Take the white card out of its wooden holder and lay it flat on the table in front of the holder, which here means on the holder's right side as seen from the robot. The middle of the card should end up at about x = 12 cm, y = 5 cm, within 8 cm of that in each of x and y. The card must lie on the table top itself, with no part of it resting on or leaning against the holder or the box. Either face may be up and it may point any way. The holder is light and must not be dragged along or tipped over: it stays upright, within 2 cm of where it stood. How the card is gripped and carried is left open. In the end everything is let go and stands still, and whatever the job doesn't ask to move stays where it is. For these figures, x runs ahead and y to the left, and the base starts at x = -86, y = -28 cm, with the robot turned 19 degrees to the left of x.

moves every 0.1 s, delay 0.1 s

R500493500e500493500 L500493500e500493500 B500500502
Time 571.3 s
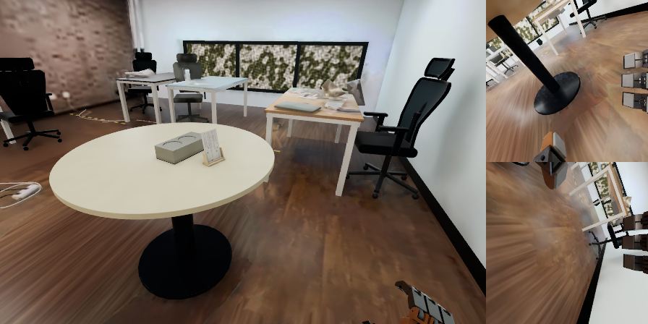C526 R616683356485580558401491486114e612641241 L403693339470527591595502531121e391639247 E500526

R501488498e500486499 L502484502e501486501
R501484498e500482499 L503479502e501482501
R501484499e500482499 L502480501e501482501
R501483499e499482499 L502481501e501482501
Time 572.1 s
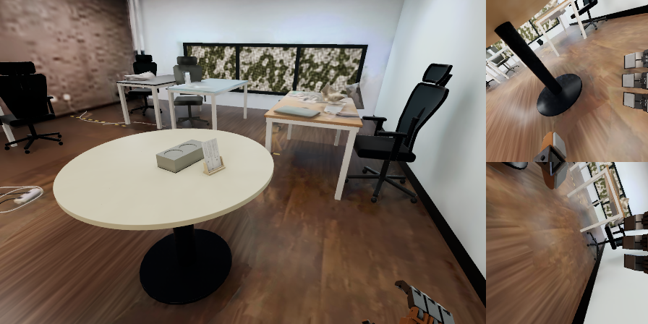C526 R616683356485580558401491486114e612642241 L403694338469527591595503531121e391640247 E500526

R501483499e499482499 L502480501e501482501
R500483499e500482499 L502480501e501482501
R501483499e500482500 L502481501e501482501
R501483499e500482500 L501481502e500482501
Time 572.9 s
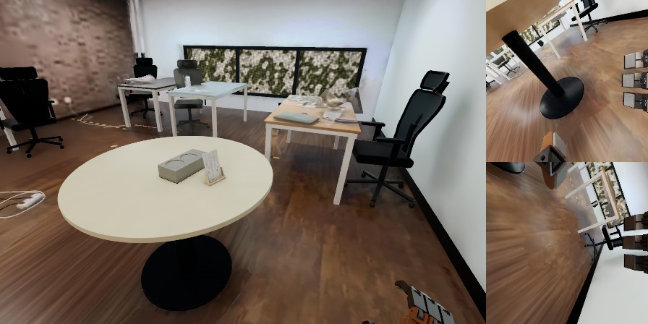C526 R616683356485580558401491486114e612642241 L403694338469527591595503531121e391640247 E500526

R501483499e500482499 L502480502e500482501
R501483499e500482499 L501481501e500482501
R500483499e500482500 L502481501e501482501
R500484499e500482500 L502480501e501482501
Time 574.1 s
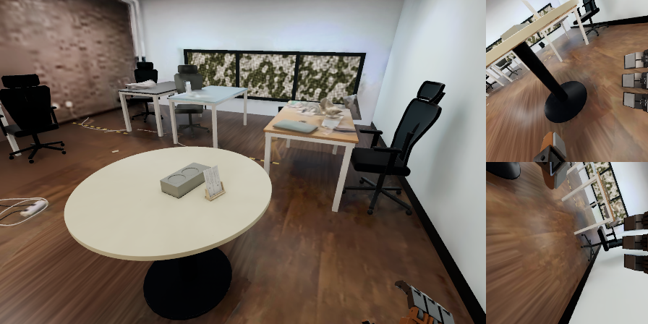C526 R616683356485580558401491486114e612642241 L403693338469527591595503531121e391640247 E500526

R500484499e499482500 L501480501e500482501
R500484499e500482500 L502480502e500482501
R501487499e500486499 L502484502e501486501
R501494498e500493499 L501491501e501493501
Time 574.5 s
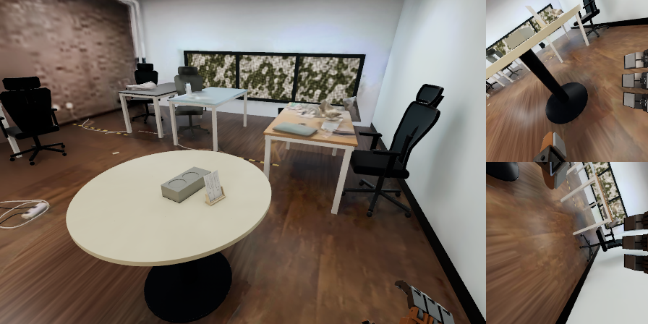C526 R616682356485580558401491486114e612642241 L403693338469527591595503531121e391640247 E500526

Re499496501 L502497501e501496500
Re498496502 L502498501e501496501
Re498496502 L502498501e501496501
Re498496502 L501498501e501496501
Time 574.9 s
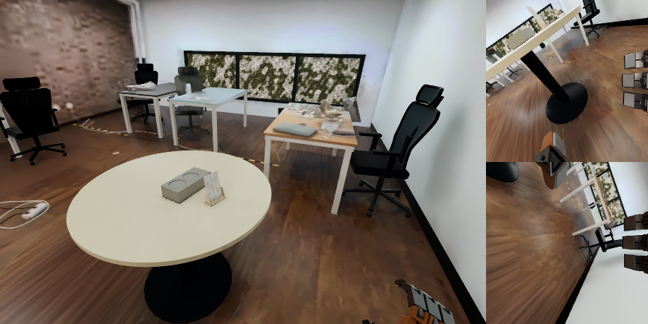C526 R616682356485580558401491486114e612642241 L403693338469527591595503531121e391640247 E500526

L501498502
L501498501
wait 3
L499489502498496496493
L499479504495491493493
L499465510492485489500
L498455513490481485500
L497452517490480483500
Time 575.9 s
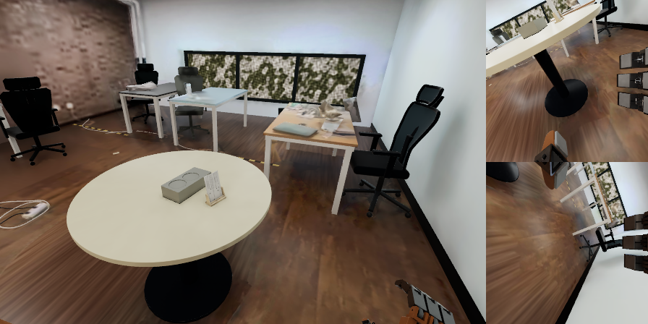C526 R616682356485580558401491486114e612642241 L402680342456544578585493552115e396638256 E500526

L496452519490479482500
L495451523489478482500
L495453525489478482500
L494456527490478483500e505483532
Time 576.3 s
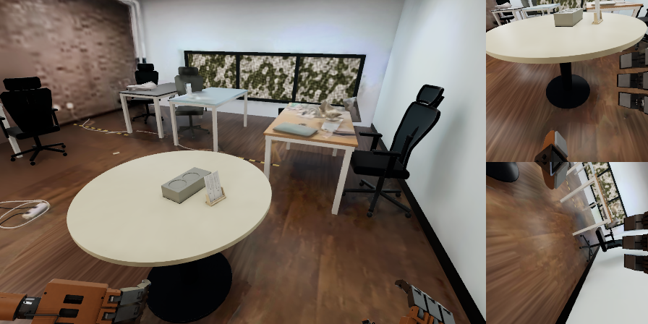C526 R616682356485580558401491486114e612642241 L400660350449568552560485578115e402633272 E500526

L493457529489478483500e503482530
L491459531490478483500
L491460533490478483500
L490462536489478483500
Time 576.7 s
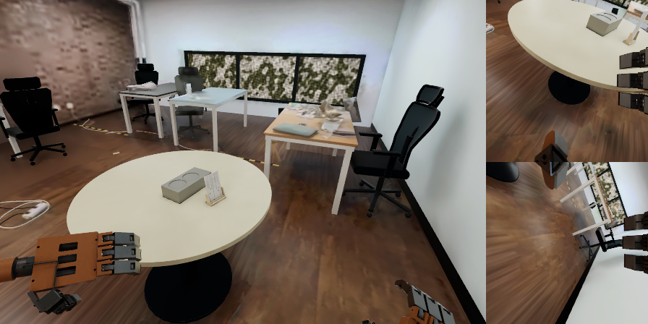C526 R616682356485580558401491486114e612642241 L397645360455585526531487594115e404626284 E500526

L489465537489478483500
L489467539489477483500
L488468541488477483500e497481519
L487470543488478483500e494482516
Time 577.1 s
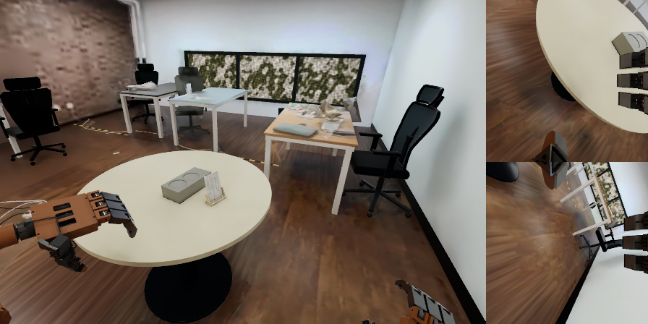C526 R616682356485580558401491486114e612642241 L393631376476597498496501600115e406616296 E500526

L485472546489478484500
L485474548489478483500
L485475549488477483500
L486479544489480486500e494478514
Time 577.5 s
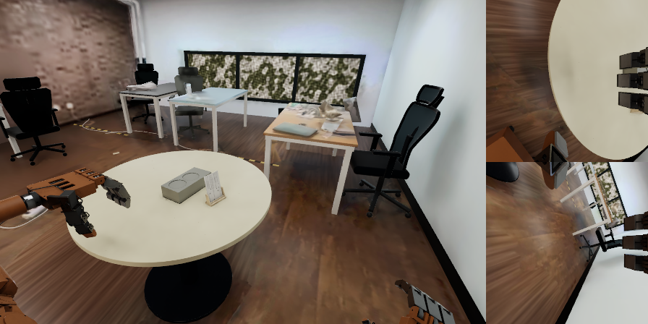C526 R616682356485580558401491486114e612642241 L387620395506597477467524591115e405607303 E500526

L487483540491483488500e490482511
L489489530494488491500
L492491522496491494500
L497495511498495497500
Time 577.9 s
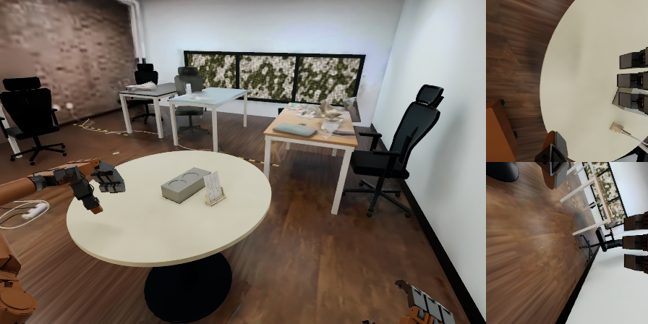C526 R616682356485580558401491486114e612642241 L382615410528591469453541578115e402599308 E500526

L499498502
hold
hold
hold
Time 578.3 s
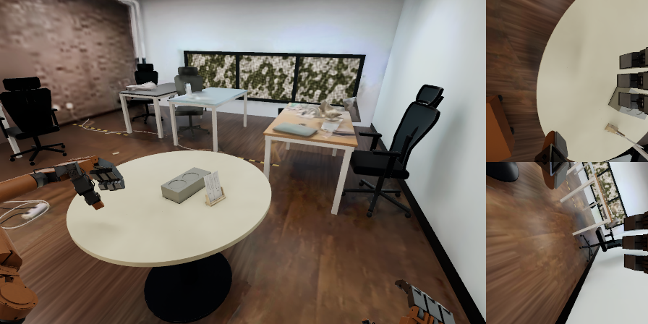C526 R616682356485580558401491486114e612642241 L381614412530590470451542577115e402597309 E502528

E620563
E620563
E577525
E521502
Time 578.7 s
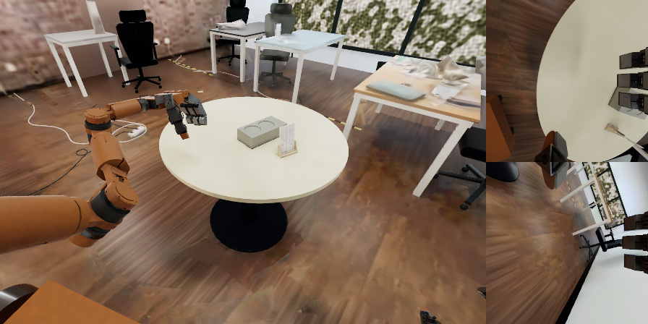C538 R653679304507580559403491524114e606638198 L457610444517590460484542589115e438594341 E520539

hold
hold
B505501495
B509502490
B514503486
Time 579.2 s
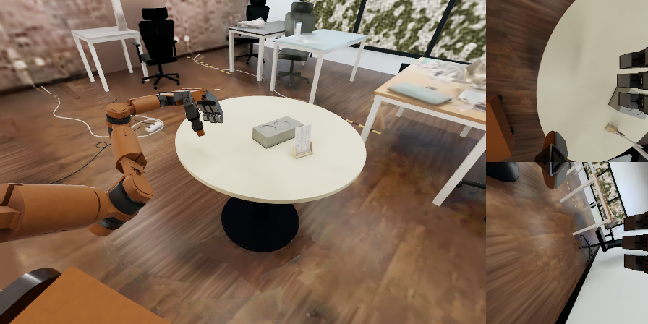C538 R655679298510580559404491528114e605638194 L465610446515590460487542590115e443594344 E524539

B517504485
B519504481
B519505480
B519505480
